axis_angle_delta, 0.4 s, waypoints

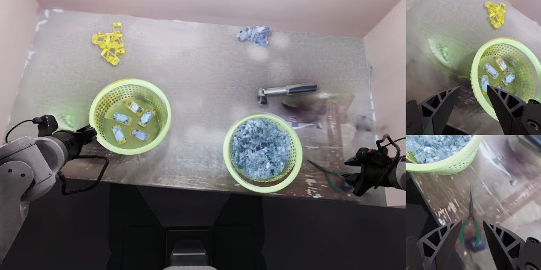R 271 -438 92, 21 27 -94, 79 -62 0, 35. L 358 281 130, 48 -6 -87, 35 -90 25, 54. Camera 150 1 869, 27 -5 -96, -1 -100 4

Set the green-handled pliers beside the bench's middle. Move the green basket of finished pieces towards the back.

right position: 1.2 2.0 -5.1; rotation: -0.39 0.30 -0.87 1.0; gripper: 3.4
left position: 2.7 -0.4 -4.6; rotation: -0.40 0.60 0.69 0.8; gripper: 4.8
